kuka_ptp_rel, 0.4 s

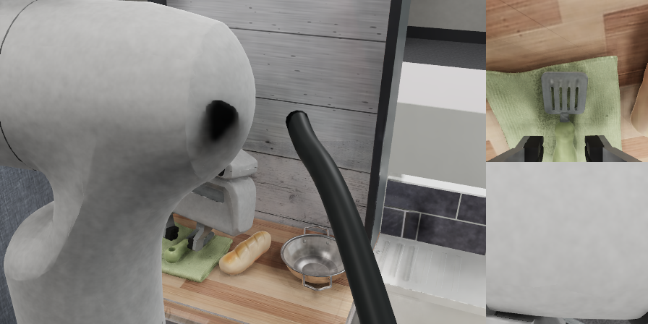R joints 6 17 9 -159 15 162 58, 298 89 33, -26 6 -96, -21 -98 0, 32. Camera -254 -236 463, 83 35 -44, 39 -92 0

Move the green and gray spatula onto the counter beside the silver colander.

PTP_REL {A1 0.13, A2 2.32, A3 -0.11, A4 0.57, A5 0.02, A6 2.14, A7 -0.04}
GRIP(35.7)
